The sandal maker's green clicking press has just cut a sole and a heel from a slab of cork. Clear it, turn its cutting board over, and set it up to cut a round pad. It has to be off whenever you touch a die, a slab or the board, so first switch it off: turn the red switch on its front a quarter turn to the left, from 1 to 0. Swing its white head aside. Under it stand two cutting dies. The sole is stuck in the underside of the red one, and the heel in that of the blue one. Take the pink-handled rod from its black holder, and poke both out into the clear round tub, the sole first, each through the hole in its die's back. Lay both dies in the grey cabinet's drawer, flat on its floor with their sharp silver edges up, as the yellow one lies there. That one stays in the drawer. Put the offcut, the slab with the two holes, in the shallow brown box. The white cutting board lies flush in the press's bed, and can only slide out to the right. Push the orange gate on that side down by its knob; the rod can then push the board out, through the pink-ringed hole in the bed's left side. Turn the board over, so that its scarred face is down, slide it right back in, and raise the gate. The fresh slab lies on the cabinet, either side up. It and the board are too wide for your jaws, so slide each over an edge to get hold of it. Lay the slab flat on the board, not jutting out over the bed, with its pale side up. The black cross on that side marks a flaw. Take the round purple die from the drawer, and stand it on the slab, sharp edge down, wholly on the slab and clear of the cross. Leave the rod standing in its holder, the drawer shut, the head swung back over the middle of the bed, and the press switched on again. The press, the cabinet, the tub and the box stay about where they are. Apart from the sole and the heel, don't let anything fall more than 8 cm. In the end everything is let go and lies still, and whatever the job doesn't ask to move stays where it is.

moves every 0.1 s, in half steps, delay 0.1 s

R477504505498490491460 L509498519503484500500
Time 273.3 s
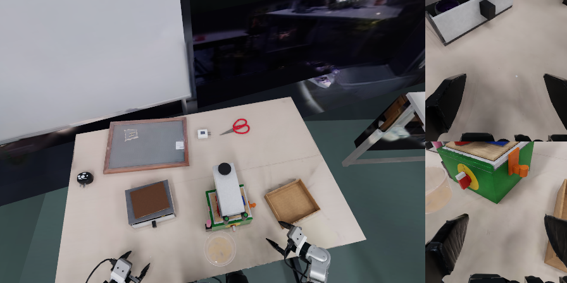C560 R558746292428541556564509576082e572721225 L435755268543552574588495453082e438719195

R454508509497478481460 L518498538504466502500
R436512509497470476460 L527496551506458503500
R433514509496468474460 L528496552504456504500
R427516509495472477463 L530498551503456503500
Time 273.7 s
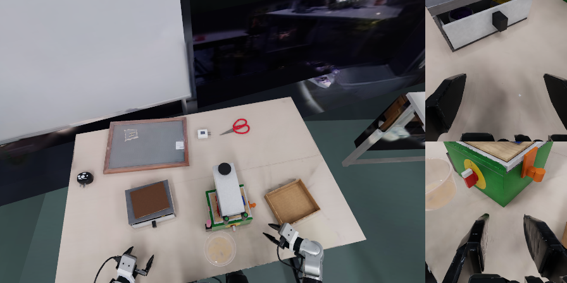C560 R550748293426549547555504583029e572721227 L437754275527549583596496472082e442722195

R423516507497478481479 L530498548503456503500
R422516503498486489500 L531500550503456503460
R425512503499492493500 L531500550504456504460
R433510504 L524504551501466504472
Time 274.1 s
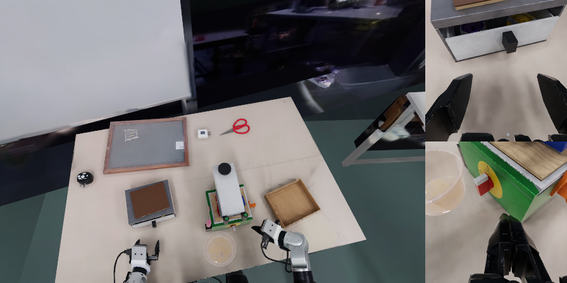C560 R538750294426557537545501589000e571722232 L441754284501547588600497500059e448731200

R445508501 L519508548500476503491
R455506501 L512510540500484503500
R467502503 L510512526499490501500e504514531
R480498502 L507510523e495508524
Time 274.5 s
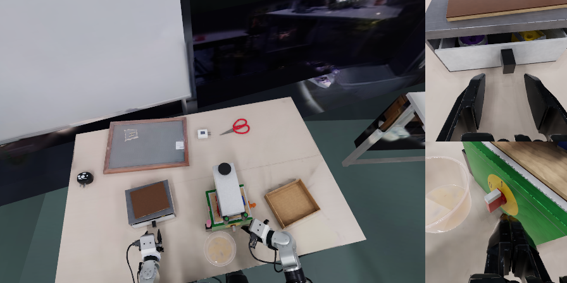C560 R529752295427558536545501590000e569724233 L443755293486546588599499516041e453737209

R491498502 L507508523
R494496503 L510506523
R494496503 L509502522
R494496503 L507502520
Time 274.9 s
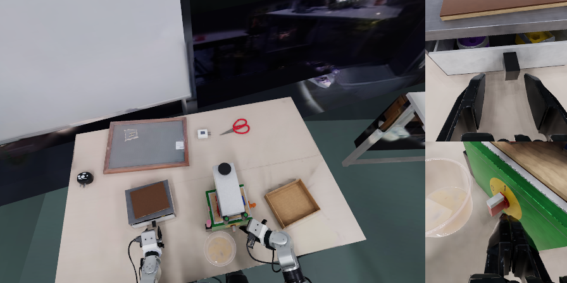C560 R528752295427558536544501590000e568725233 L443757296484547587598500518041e453739212

R494496503 L507502520
R496498501 L506502519
L506498516
L507496510
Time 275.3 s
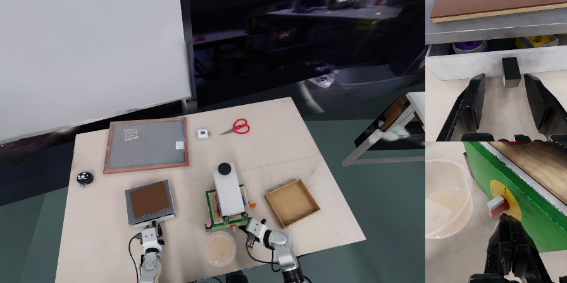C560 R527752295427558536544501590000e568725234 L442758298484547587598500518041e452739215

L510492508
L510492508
L510492508
L511492506
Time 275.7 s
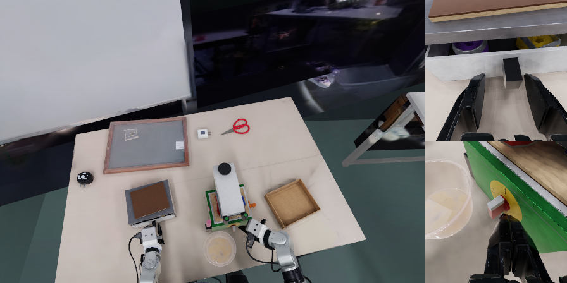C560 R527752295427558536544501590000e568725234 L442758299484547587598500518041e452739215

L510494505
L506494503
L504496502
hold
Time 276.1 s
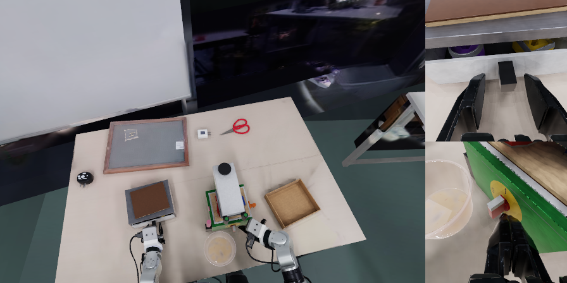C560 R527752295427558536544501590000e568725234 L443757299485546587598499517041e452739216

hold
hold
hold
R490498501 L499498499
R479498500501502501500 L499496499
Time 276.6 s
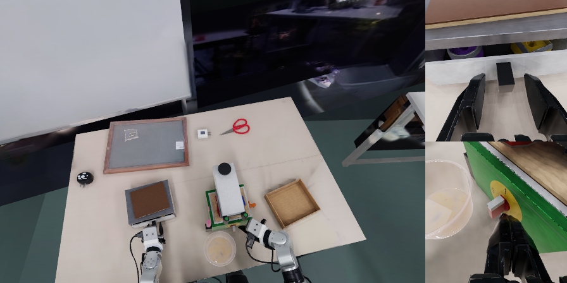C560 R527752295427558536544501590000e568725234 L444757300485546588599499517041e452739216

R472498499 L499498499500500500466
R472500496 L497500500499498501466
R478504493 L497500500499498501480
R476506492 L500500500500500500492
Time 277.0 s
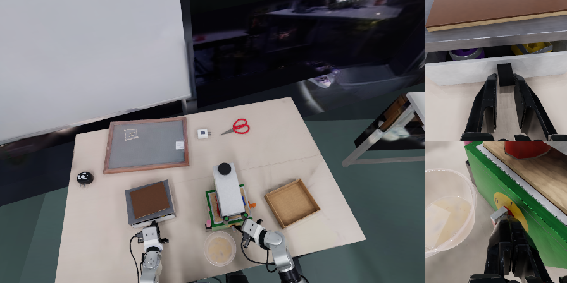C560 R522751295427557537545500589000e567726234 L443757299485546587598500517016e452739216

R479512492 L500500500500500500492
R482516492 L500500500500500500492
R490514495
R496510496
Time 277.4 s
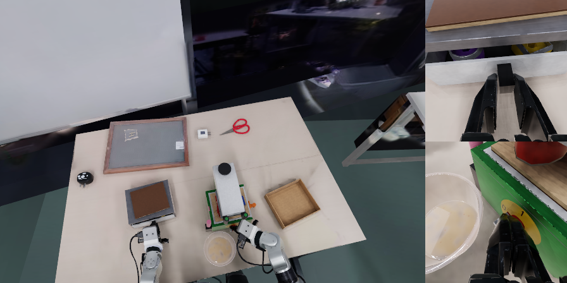C560 R519752294427557537545499589000e566727234 L443757299485546587598500517016e452739215

R506488489 L507500475
R512468484 L514500447
R514444479504504513539 L521498430
R510432478511506527539 L521498430
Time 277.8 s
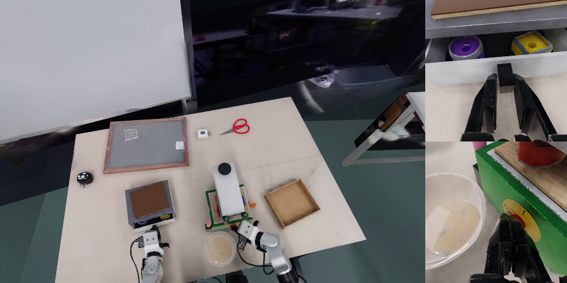C560 R520749293427557537545499589005e566727233 L445757294485546587598499517016e454737210

R507434483517510536529 L522496432
R500438492522512539510 L522496429
R497442497524514538500 L522496437
R496446498524514535500 L520496444
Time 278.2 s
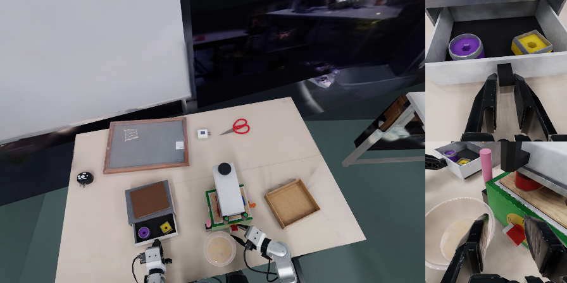C560 R521740290420538547551501586039e565728225 L449757281485546587598499517016e457730196

R499462499516510523500 L513496467
R494464500514510522500 L510498478e497476479
R493466501513512520500 L505498485e494482487
R491466502513512520500 L507498483
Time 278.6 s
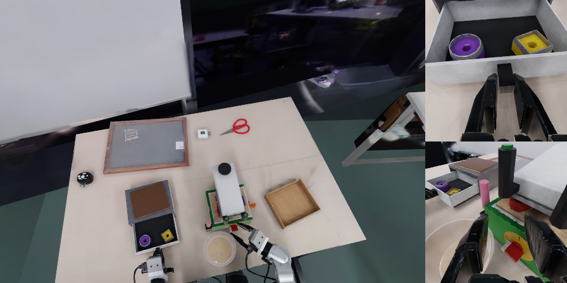C560 R520733291420520556557500582039e561731220 L450757274484546587598500518016e459724190

R491472502512512516500 L506498486
R493478501509510513500 L503498489
R492482500506508513500 L505498490
R492484500504506510500 L503498492
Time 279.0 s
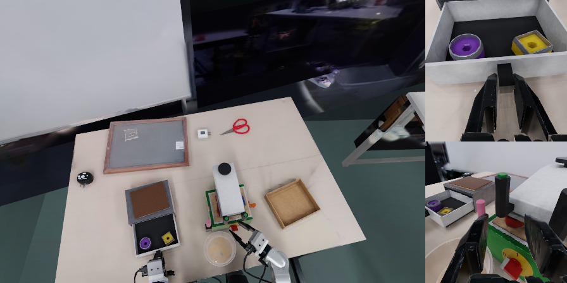C560 R519727292423508563564499577039e557734218 L451757272484546587598500518016e458722188

R492486500504506510500 L503498492
R490486498504504510500 L502498490
R492492497502502509500 L503498492
R493496495 L503498494
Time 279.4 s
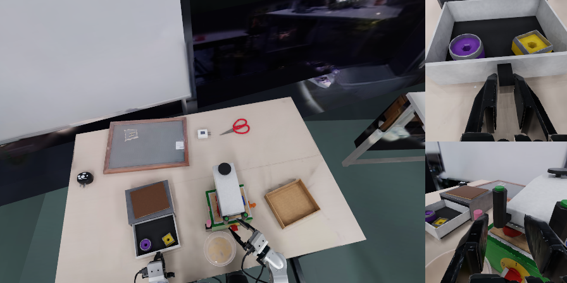C560 R518724293426502567567499574039e555735218 L451757271484546587598500518016e459721187

R495502494 L503498497
R495502494
R495502494
R493504495 L500498497500500500521
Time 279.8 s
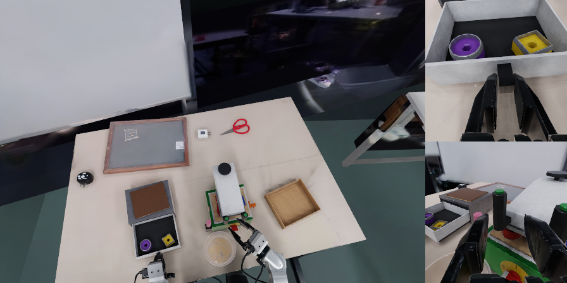C560 R518724293426500567567499574039e554735217 L451757271484546587598500518016e459720187

R493502495 L500498500500500500521
R497502497 L499502499499500499514
L500506497
L500504497
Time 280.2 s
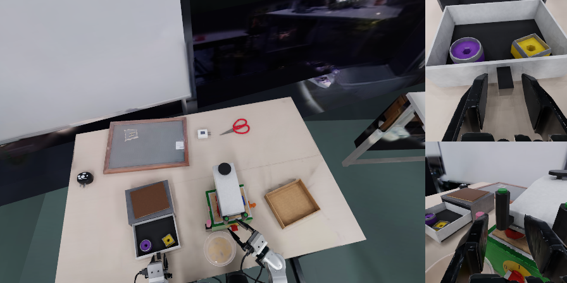C560 R518724292426500567567500574039e554735217 L452756271484545588598500518035e459720187

L500504497
L499504499
hold
hold
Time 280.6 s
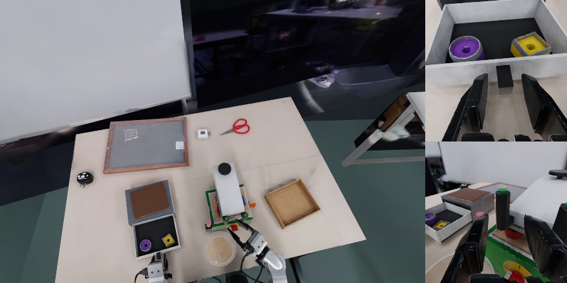C560 R518724292426500567567500574039e554735217 L452756271484546588598500517035e459719186

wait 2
R484500512 L503482494510514502500
R470500524 L506464486518526502500
R462502532 L509454492525536504500
R460508533 L512450505527538503500
R473508521 L513458520522540507500
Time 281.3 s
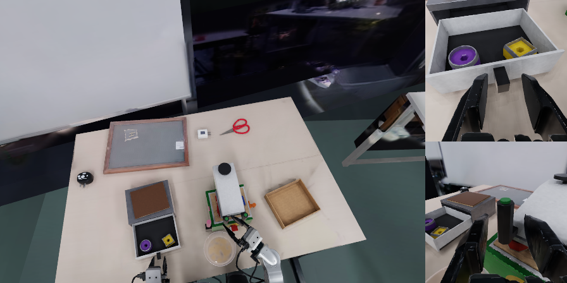C560 R513723296425499566566501575039e553736221 L453752269499537593600501501035e454715185

R488508511 L513466526519540509500
R498506504 L514470533518540511500
L515472532516538512500
R500500503501502499473 L518472532514538512500
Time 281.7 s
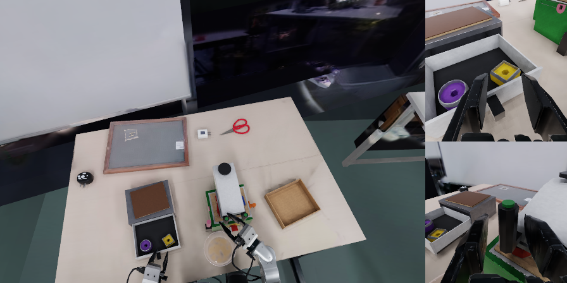C560 R510724298425500566566502575039e552737224 L456745274522527594597507476035e446716188

R499500501501502499473 L520474531514538512500
R499498501501502499484 L524476530511540515500
R499498501501502499495 L530478527509538516500
R525498504499506499495 L540478526507538520500
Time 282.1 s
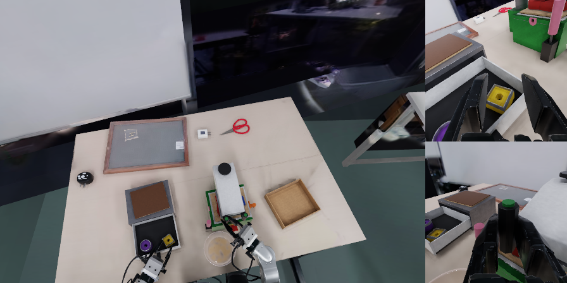C560 R510725298425500567567501575018e552737224 L462741279543522587586517453035e437718195

R549500507497510497495 L548476524506538522500
R576500515495516494505 L551478521506536522500
R588500523493518495500 L550482517503534521500
R575500521494518497500 L536488513503524516500
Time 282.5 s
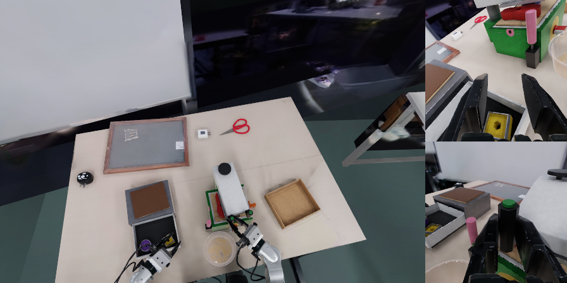C560 R517725298428503569569500572018e554736223 L470737284560525576570529435035e430720204

R578500529494520497500 L536488513502522514500
R579500537494520497500 L539486516503524516500e471494564
R575500535494518497500 L535486515503524516500e471490564
R572500540493518498500 L533488513501524516500
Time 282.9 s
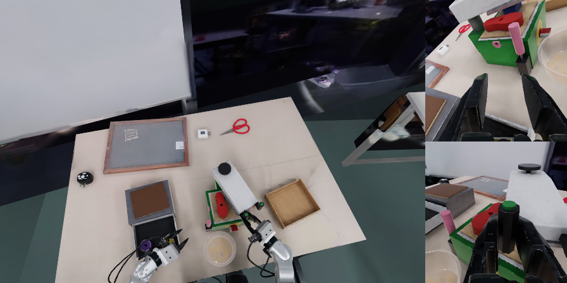C560 R529725303434508575575500566017e558734225 L478735286569531566555537425035e425720215

R570500545493516498500 L536486516500524518500
R567500544494516497500 L533486516502522517500
R567500550493518498500 L526496511496516522500
R565500557493520495500 L522498512492512526500
